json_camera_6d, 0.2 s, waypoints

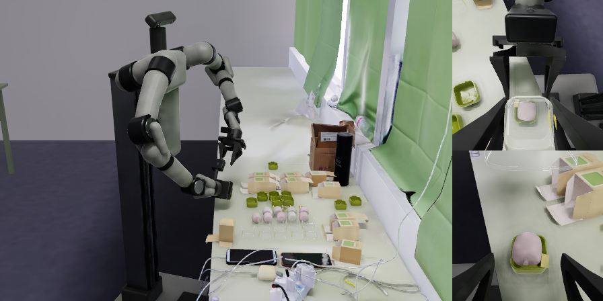R -12 149 1919, 33 10 94, 93 13 -34, 63. L 1 43 1912, -27 88 -40, -93 -14 33, 40. Base. Camera 844, 0 -94 -34
{"right": {"position": [-0.012, 0.149, 1.919], "rotation": [0.154, -0.986, 0.055, 0.932, 0.127, -0.338], "gripper": 0.063}, "left": {"position": [0.001, 0.043, 1.912], "rotation": [-0.232, -0.458, -0.858, -0.935, -0.139, 0.327], "gripper": 0.040}, "base": [0.000, 0.000, 0.000]}

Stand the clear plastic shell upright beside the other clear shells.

{"right": {"position": [-0.014, 0.132, 1.902], "rotation": [0.157, -0.986, 0.057, 0.932, 0.129, -0.339], "gripper": 0.065}, "left": {"position": [0.007, 0.031, 1.910], "rotation": [-0.179, -0.512, -0.840, -0.944, -0.149, 0.293], "gripper": 0.033}, "base": [0.000, 0.000, -0.001]}
